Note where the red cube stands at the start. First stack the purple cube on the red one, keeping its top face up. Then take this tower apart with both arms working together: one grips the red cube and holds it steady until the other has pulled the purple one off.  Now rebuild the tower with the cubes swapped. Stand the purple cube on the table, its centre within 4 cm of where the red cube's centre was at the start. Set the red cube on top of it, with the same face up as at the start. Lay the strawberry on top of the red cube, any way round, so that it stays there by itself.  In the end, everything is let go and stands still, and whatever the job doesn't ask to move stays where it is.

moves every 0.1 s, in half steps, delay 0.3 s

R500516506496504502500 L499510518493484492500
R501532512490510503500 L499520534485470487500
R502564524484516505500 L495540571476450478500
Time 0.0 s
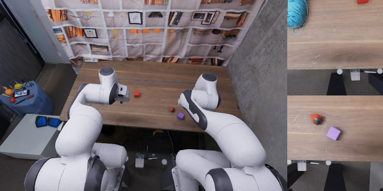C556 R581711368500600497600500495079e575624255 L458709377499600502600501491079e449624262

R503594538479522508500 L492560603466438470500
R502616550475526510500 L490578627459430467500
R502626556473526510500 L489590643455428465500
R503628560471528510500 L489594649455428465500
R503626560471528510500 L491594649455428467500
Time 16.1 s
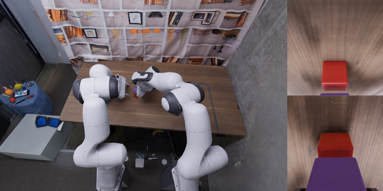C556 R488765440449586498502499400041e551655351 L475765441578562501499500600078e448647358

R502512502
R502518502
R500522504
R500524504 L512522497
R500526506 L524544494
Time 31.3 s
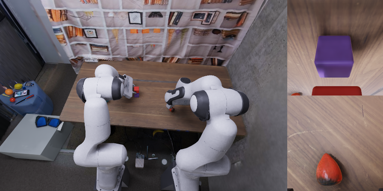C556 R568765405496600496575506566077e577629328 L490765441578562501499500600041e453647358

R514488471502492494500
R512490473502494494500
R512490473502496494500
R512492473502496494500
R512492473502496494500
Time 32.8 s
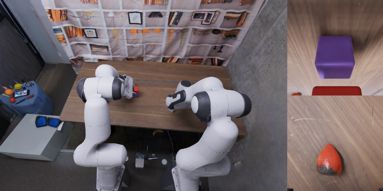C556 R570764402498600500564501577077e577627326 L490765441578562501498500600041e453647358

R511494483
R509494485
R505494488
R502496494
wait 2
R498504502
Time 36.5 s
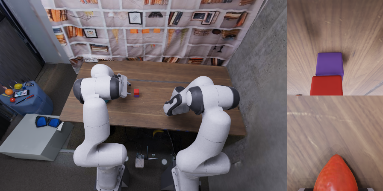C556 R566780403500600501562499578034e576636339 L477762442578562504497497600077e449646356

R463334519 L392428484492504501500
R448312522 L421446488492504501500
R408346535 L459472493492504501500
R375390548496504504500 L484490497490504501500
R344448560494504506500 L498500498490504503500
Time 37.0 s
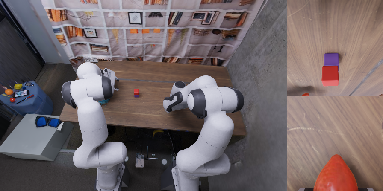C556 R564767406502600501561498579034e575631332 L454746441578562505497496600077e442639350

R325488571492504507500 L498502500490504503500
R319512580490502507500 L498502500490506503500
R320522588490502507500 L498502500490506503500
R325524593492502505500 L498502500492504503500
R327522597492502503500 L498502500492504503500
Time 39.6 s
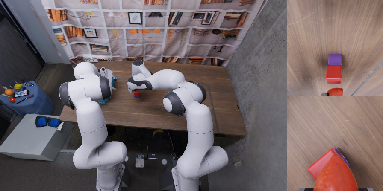C556 R494756439500600500562500579034e552651349 L450744440578563501498500600077e440639349

R496504500
R496504500
R496502500
R496502500
R496502500
R496502500
R496502500
R496502500
R496502500
hold
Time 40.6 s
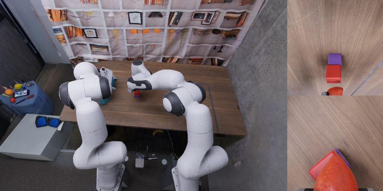C556 R493756439500600500562500579034e552652349 L450743440578562501498500600077e440639349

hold
hold
hold
hold
R496504498
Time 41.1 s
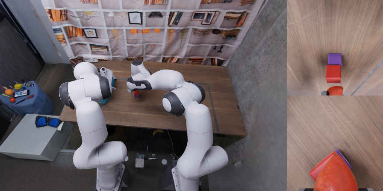C556 R492756439500600500562500579034e551652349 L450743440578562501498500600077e440639349

R492508495
R487510493
R490514495
R492516497
R496518500
R498520502
R498520504
R498520506
R498522506
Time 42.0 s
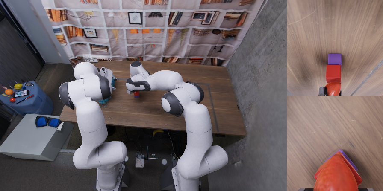C556 R491759437501600499562501579034e550653350 L450743440578562501498500600077e440639349

R498526504
R500500500500500500500
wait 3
R500500500500500500527
R500500500500500500527
R500500500500500500518
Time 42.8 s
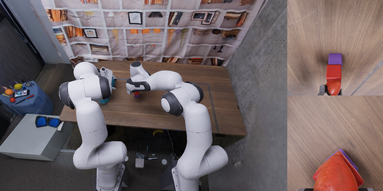C556 R491760437501600498562501579034e550654350 L450743440578562501498500600077e440639349

hold
hold
hold
R500490500500500500518
R500478500500500500518
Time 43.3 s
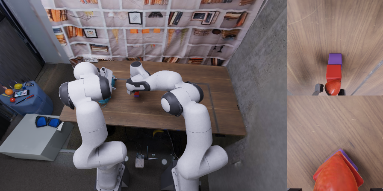C556 R491760437501600498562501579061e550654350 L450743440578562501498500600077e440639349

R500446500500500500511
R500416498
R500378494
R499354490
R499362486
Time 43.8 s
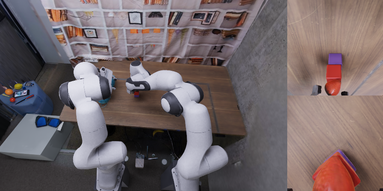C556 R491757438501600499562500578079e550653349 L450743440578562501498500600077e440639349

R501382484
R501430482496500506500
R499468484494500506500
R499494484494500506500
R497502486494500506500
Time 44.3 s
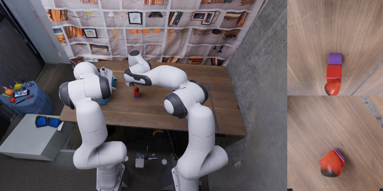C556 R491735440504600501562497579079e552646344 L450743440578562501498500600077e440639349

R497502486495500508500
R497502486495500508500
R497502486495500508500
R497502486494500506500
R497502486494500506500
R499502488494498506500
R499502488496498506500
R499502488496498506500
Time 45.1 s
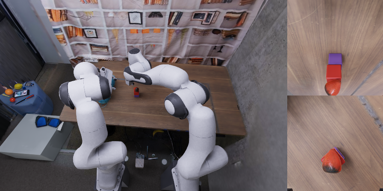C556 R491732439503600501562497578079e552645343 L450743440578562501498500600077e440639349

R499502488496498506500
R499502488496498506500
R501502490496498506500
R501502490496498504500
R501502490496498504500
R501502490496498504500
R501502490496498504500
R501502490496498504500
R501502490496498504500
R503500492
R504498494
R504498496
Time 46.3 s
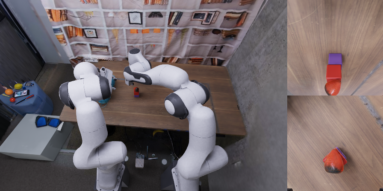C556 R491732438502600499563499578079e552645343 L450743440578562501498500600077e440639349

R502496496
R502496496
R502496496
R502496498
R504496498
R504496498
R504496498
R502496496
R502496496
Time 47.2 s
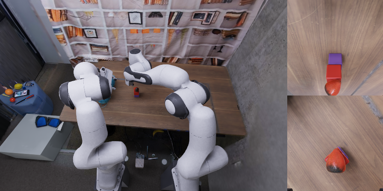C556 R491733438501600498563500578079e553644343 L450743440578562501498500600077e440639349

R502496496
R502496498
R502496498
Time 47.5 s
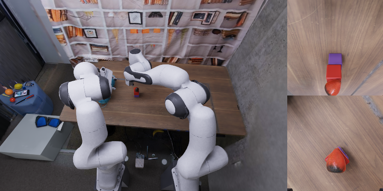C556 R491733438501600498562501578079e553644343 L450743440578562501498500600077e440639349

done
